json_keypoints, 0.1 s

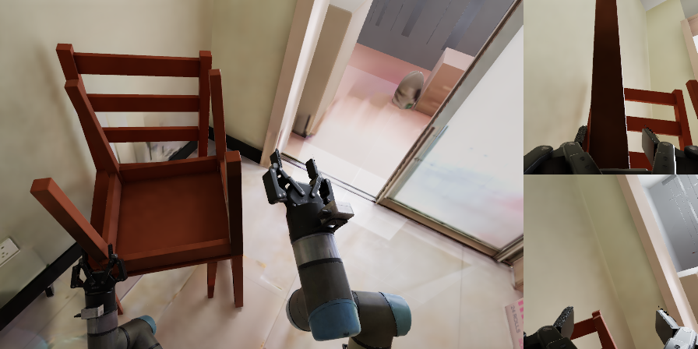R 425 -146 1019, 97 14 19, 20 -92 -34, 84. L 433 309 596, 81 16 57, 13 -99 9, 61. Camera -10 8 1447, 66 -15 -74, -5 -99 16
{"right": {"points": [308.5, -162.9, 996.2, 414.7, -97.9, 1036.3, 435.5, -193.4, 1001.3]}, "left": {"points": [336.2, 289.4, 527.1, 438.1, 268.6, 599.5, 427.6, 348.7, 591.8]}}

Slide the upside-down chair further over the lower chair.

{"right": {"points": [308.5, -163.0, 996.2, 414.6, -97.8, 1036.4, 435.6, -193.6, 1001.3]}, "left": {"points": [332.0, 289.0, 528.4, 434.3, 264.5, 601.2, 422.8, 352.1, 592.8]}}
